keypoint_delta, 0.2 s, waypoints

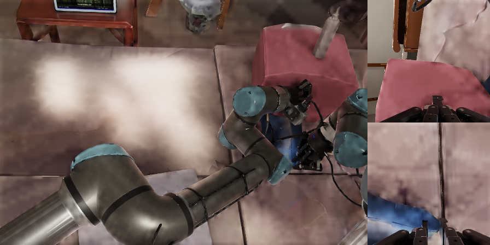R 450 835 490, -15 99 0, 0 0 -100, 20. L 473 719 667, 80 39 46, -33 92 -20, 0. Camera 868, 9 80 59, 99 -11 0

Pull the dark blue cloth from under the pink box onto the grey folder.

R498499479499500480500501521 L500500500499504499502495501
